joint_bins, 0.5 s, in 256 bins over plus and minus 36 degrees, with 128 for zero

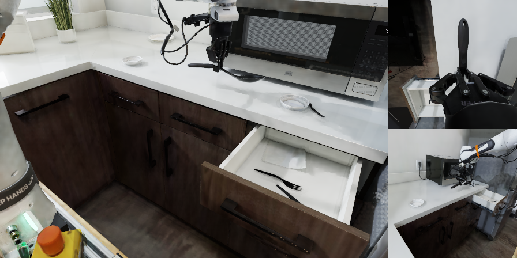R joints -8 34 8 -85 -6 120 89, 712 -26 80, 1 0 -100, 100 4 1, 18. Camera -54 -506 398, 67 51 -55, 62 -79 1

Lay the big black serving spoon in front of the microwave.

132 141 128 131 126 138 132 0
